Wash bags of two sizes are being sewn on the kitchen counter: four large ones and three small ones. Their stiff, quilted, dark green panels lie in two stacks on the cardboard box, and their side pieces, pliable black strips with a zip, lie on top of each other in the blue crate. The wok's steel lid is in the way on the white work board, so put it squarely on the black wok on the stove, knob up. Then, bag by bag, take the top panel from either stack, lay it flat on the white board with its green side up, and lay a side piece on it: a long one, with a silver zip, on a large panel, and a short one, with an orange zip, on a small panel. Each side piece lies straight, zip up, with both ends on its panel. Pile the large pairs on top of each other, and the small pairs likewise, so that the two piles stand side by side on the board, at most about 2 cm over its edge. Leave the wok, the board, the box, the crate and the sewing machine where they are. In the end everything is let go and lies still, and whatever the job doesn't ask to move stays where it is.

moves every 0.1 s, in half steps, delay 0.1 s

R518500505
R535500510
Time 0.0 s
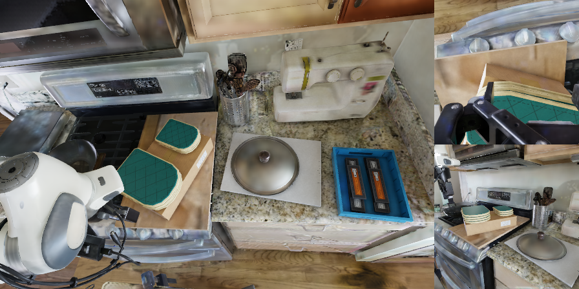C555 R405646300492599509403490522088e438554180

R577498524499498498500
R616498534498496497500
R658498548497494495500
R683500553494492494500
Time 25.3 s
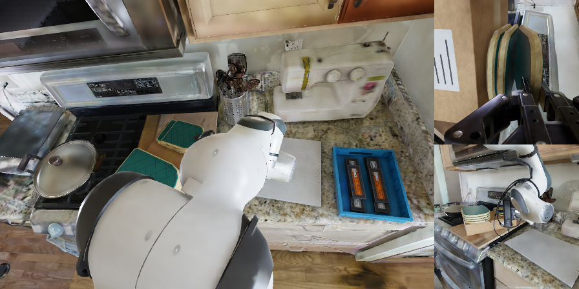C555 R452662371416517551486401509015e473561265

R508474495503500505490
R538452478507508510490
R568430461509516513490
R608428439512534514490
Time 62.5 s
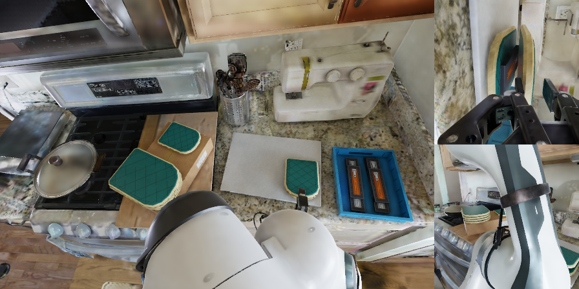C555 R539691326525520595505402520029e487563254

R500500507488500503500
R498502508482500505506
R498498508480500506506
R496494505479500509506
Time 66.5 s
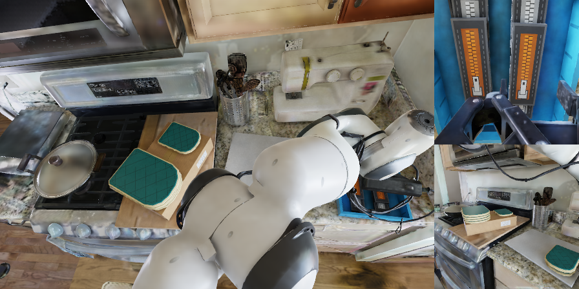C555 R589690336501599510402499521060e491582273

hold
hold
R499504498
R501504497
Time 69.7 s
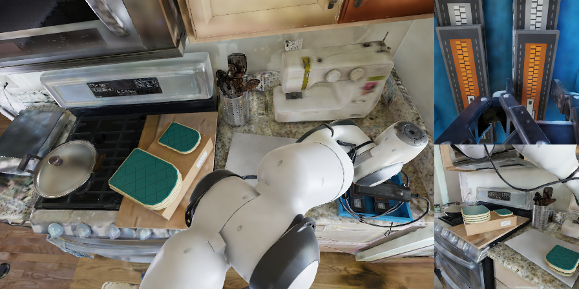C555 R589702336502600510403500523045e493588275

R499498498500498500481
R499498498500498500481
R499498498500500500481
hold
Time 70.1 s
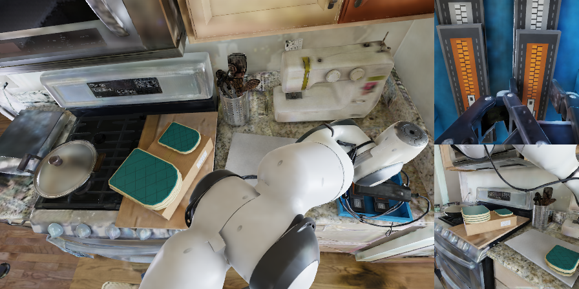C555 R589702336502600510403500523041e493588275

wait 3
R499484498
R499468498
R498434497
R495404496
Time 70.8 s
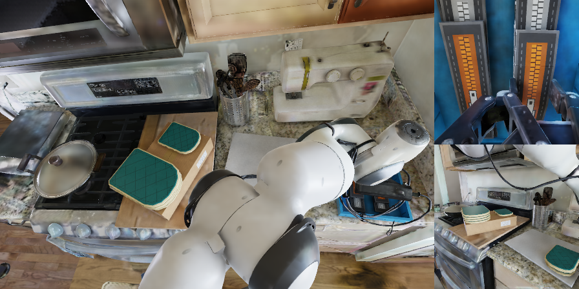C555 R590700336503599511403500523041e492586275

R461388495
R429382494495500503490
R379418498492502503490
R340454499489504502490
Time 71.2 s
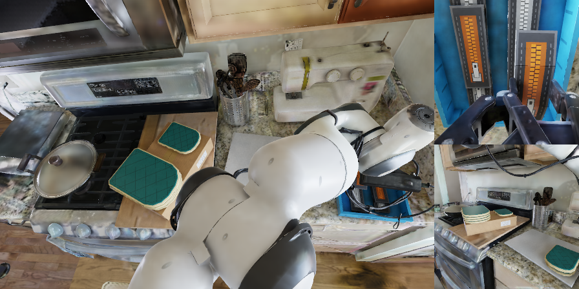C555 R587684339502599514402499522041e488578272

R316486500488504500490
R313500498489504498490
R333510492491504497490
R353512486492506495490
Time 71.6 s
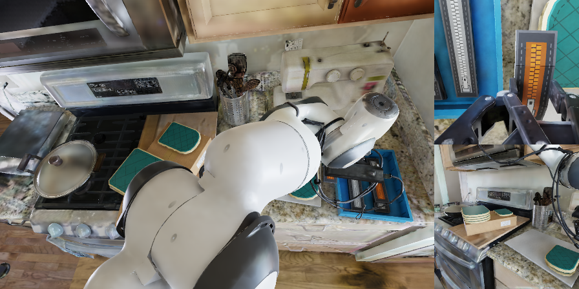C555 R561681344500599512402497521041e476566270

R396514480495506496490
R429514479495506496490
R465508480495506496490
R489504483494504494490
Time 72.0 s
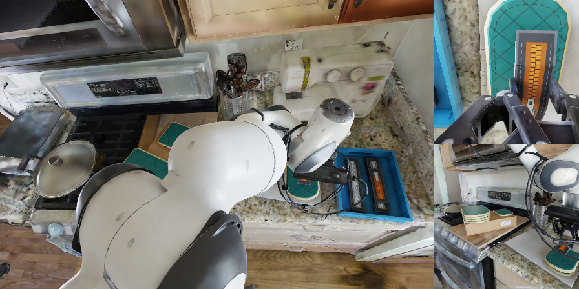C555 R544683344499599512402497522041e468560267

R501500487496504493490
R505498490496504493490
R505498492497504495490
R505496492495504496490
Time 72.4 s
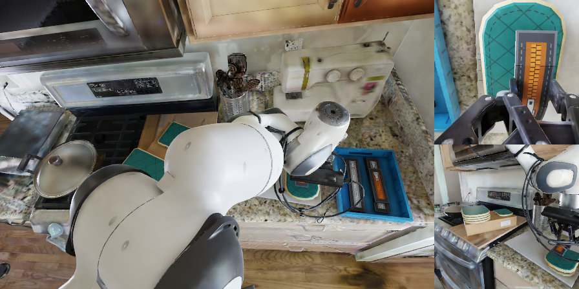C555 R543684343500599512402498522041e467559266

R504496495495504496490
R503498498
hold
hold
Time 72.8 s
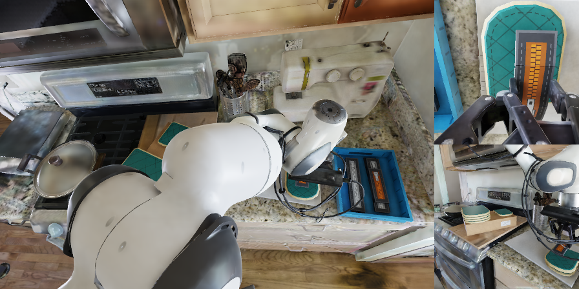C555 R543683343502600510403500524041e466559266

R503502498
R503502498
hold
hold
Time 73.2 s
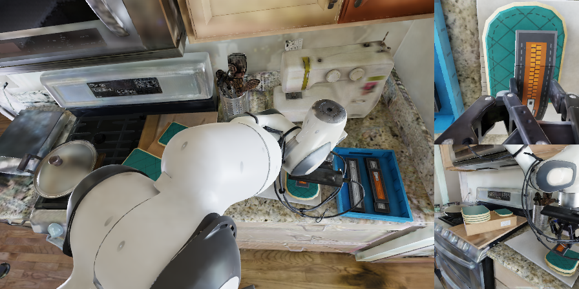C555 R543683342502600509403500524041e466559266

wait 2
R501516497500494500490
R503530493500490500490
R504550495500490500490
R506566498502492499490
R507566503503494501490
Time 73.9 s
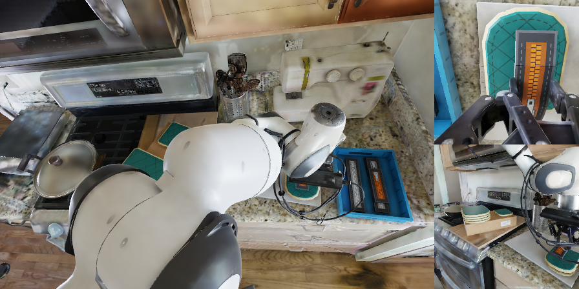C555 R543686341502600508402501522041e467559267

R505560508504496502490
R505540511507496503490
R506522513507498503490
R505510516507498503490
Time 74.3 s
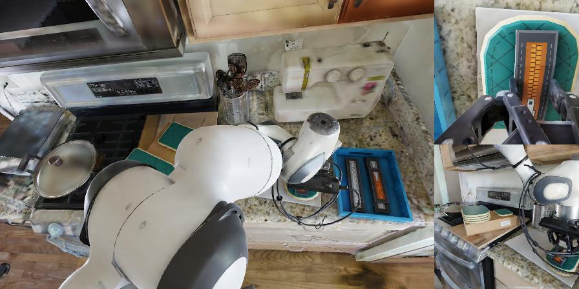C555 R543694339503600506402502521041e468562270

R505504516507498503490
R505504516507498503490
R505504516507498503490
R504504514507498503519
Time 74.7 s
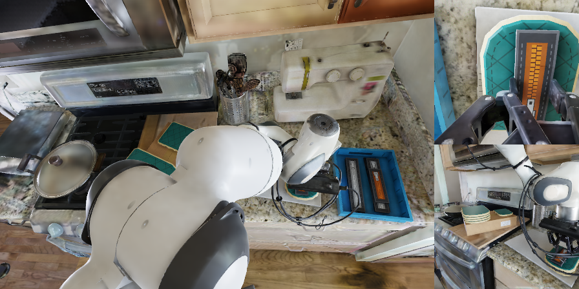C555 R543694340503600507402501521041e468563270

R505504511504498502519
R504504507503500501519
R503504505500500500511
hold
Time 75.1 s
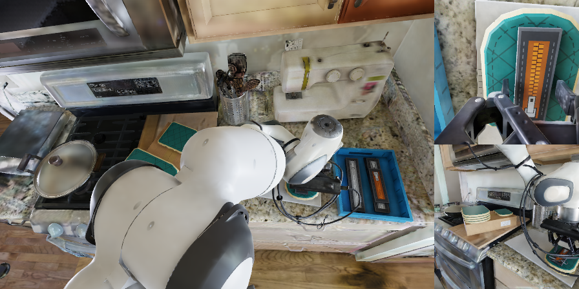C555 R544695341502600510402500520059e470563270

hold
hold
hold
hold
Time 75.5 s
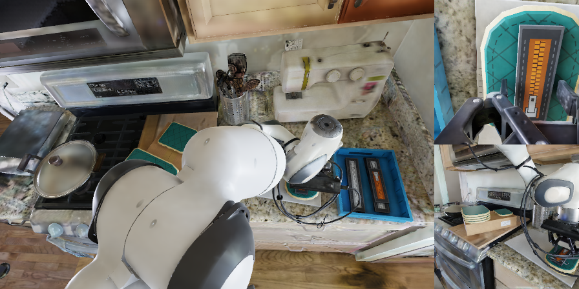C555 R544695342502600510402500520060e470563271

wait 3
R499480498
R499464498
R494426499
R486392497
R443380508501506502500
R401384520502510503500
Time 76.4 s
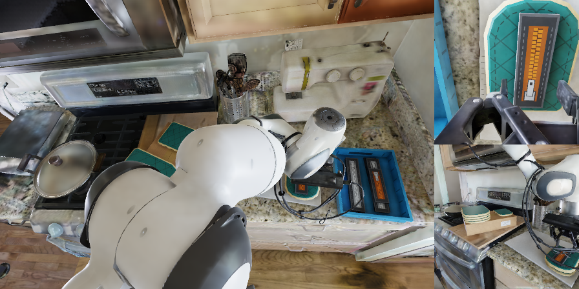C555 R544687344502599512402500519060e468561268

R358410531504514502500
R333438533504514502500
R323456532504516502500
R327464532506516501500
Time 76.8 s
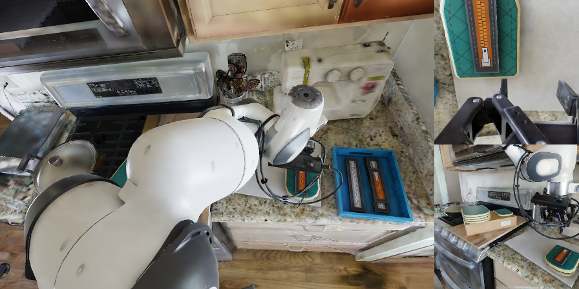C555 R526674353501599516403497524060e460554262

R333466533507518500500
R337464535509518499500
R338464537509518499500
R338464537510518501500
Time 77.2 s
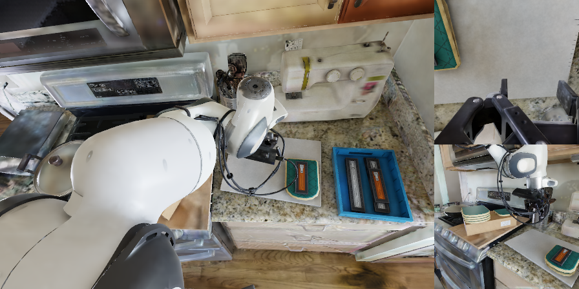C555 R501669363500598520405494531060e452550258

R339468538510518501495
R342472539512520500495
R344478539512520500491
R344482542512520500495
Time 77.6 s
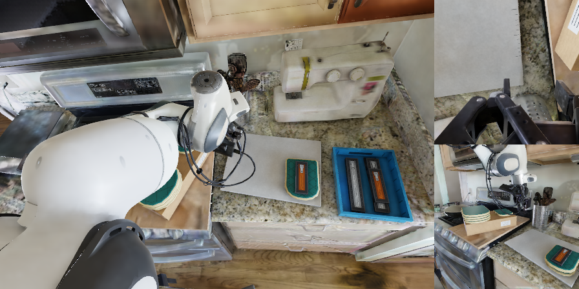C555 R476664372501597525408491538054e446548255

R345488544512522500487
R344492547512522500491
R346498553514524500484
R347502559514524500491
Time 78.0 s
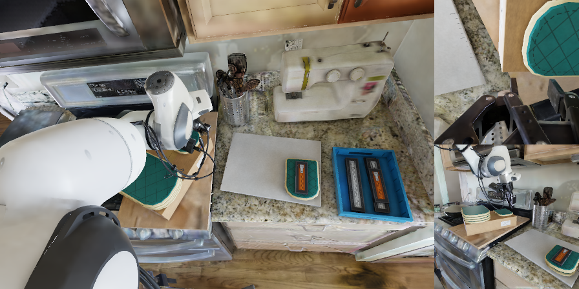C555 R451662380502595531412487546039e441549256

R349510565513522501490
R350516569512520500500
R364520570509516499500
R378520565509514499500
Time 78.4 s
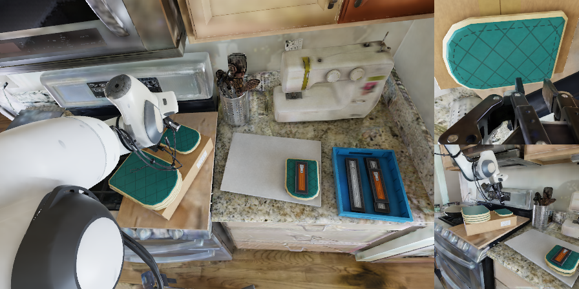C555 R426662388504593537417482553028e434551260

R412518555508510497500
R440516547505508497500
R473510532504506495500
R495504522501506494500
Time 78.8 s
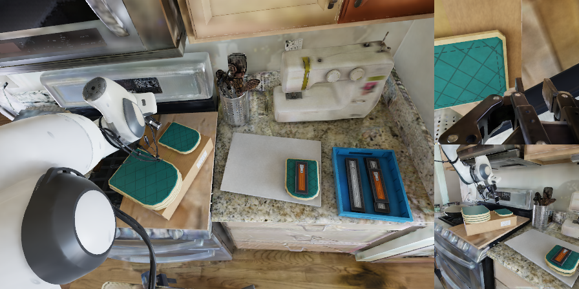C555 R410664395504592539420479556028e429555266

R508502512501504494500
R510500505501504494500
R508500502501504494500
R507500500501504494500
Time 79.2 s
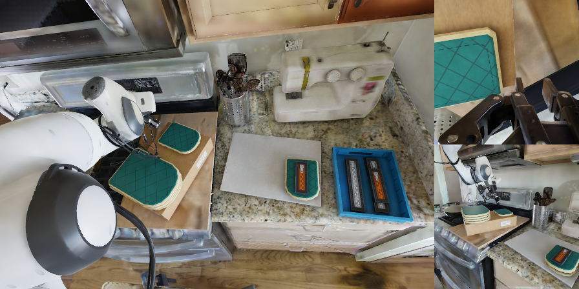C555 R410664397504591540420479557028e428556268

hold
hold
hold
hold
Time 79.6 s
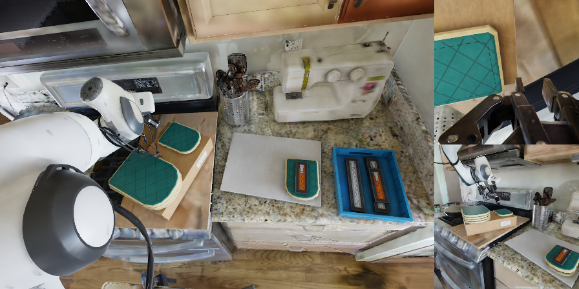C555 R410664397507591541421480557028e427556267

hold
hold
hold
hold
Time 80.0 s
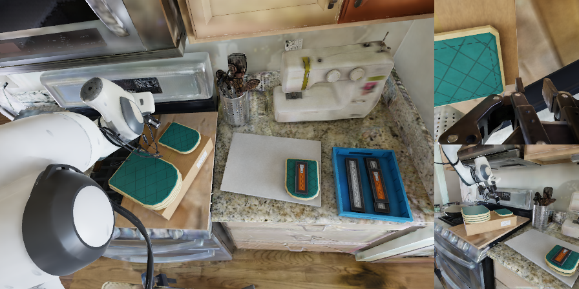C555 R410665397507591540421480558028e427556268

hold
R497514502497498502500
R495526503493498504500
R492542505492496505500
R488552508491496508500
R490550507494496509500
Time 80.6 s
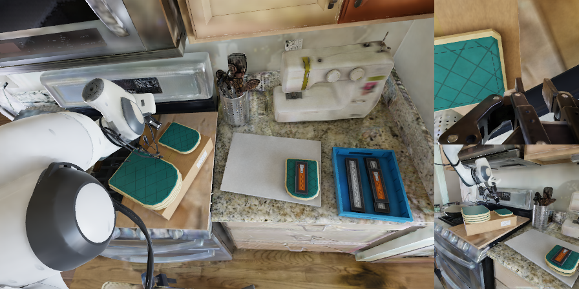C555 R410668396507592538421482558028e427557269

R492542505495496508500
R502526499498496508500
R510512493500496507500
R522502486503494508500
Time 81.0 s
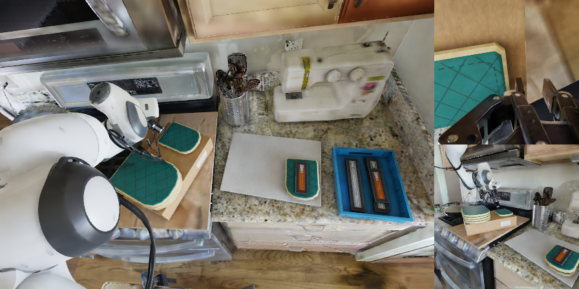C555 R411674396507593535421484559028e426560272

R530498476503494508500
R535498465503494508500
R537498454500496507500
R540500448500496507500
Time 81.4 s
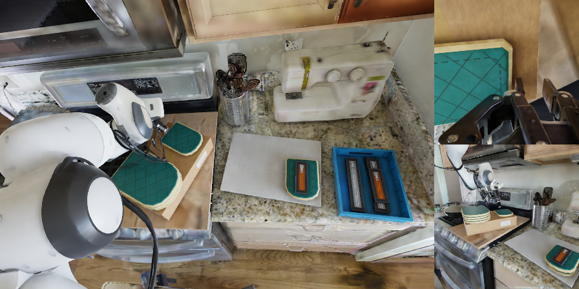C555 R415674396507593536421483559028e428559272

R541500445500496507500
R537500447500496507500
R533500448500496507500
R522486457500496507500
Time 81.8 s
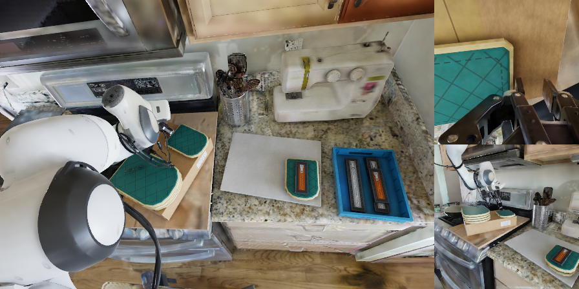C555 R421674392507593536421483559028e430557269

R509470466500496507500
R516450466501492516500
R526432459502490525500
R552440445500486536500
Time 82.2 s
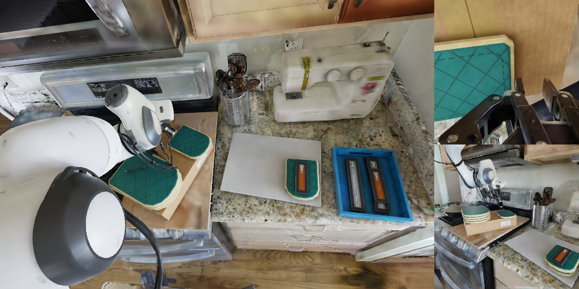C555 R424671390504593536421480559028e433554266

R557456441502486532500
R572472434502482537500
R554484441504484531500
R566488433506482542500
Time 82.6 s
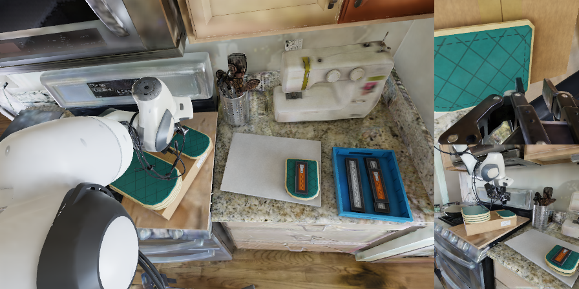C555 R433665385486592536423467555028e440551260

R583486427507480551500
R601484420510478560500
R615480420513478563500
R606486431523482564500
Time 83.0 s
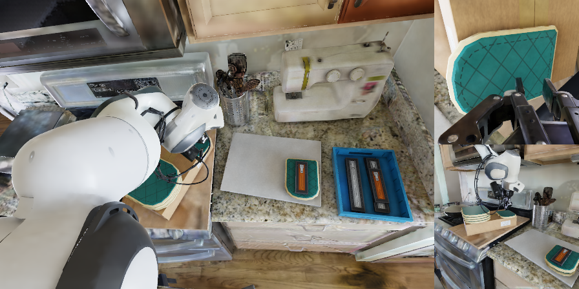C555 R445665376459585533430447549028e447549257

R589496447530486564500
R566512466538492561506
R553528479541496559506
R546540489544500557509
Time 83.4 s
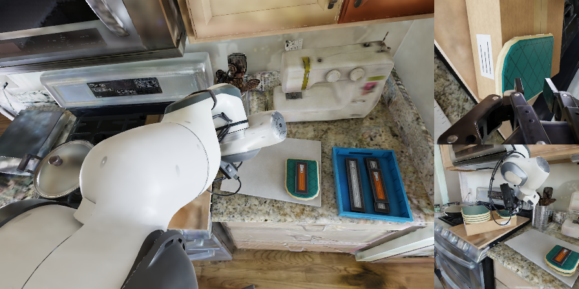C555 R458664365431563536449422537032e457551257

R544544495546504556500
R542544502546506552506
R539542505542508546500
R524540515532508531500
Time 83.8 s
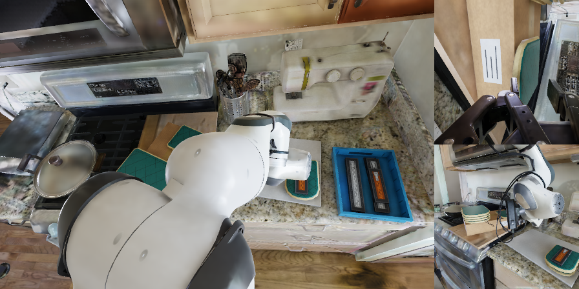C555 R463670361417533544474406521040e470559264

R511538524525508520500
R501522528515506509500
R500506526512506504500
R503494522510506501500
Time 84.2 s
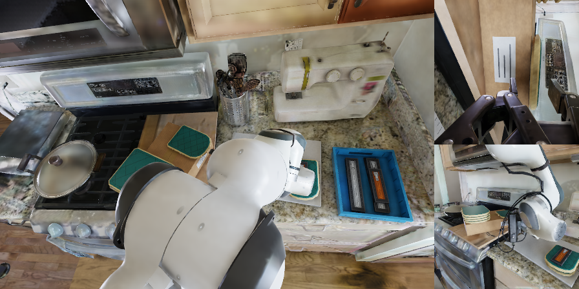C555 R464676361414520547485402513041e478567270

R506490517510508501500
R509492513509508499500
R508494512507508500500
R507496507506508501500
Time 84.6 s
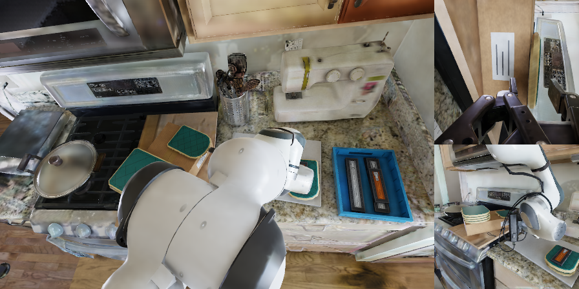C555 R464675363414519548485402511041e478568271

R505498504504506499500
hold
R501504497
R498506497
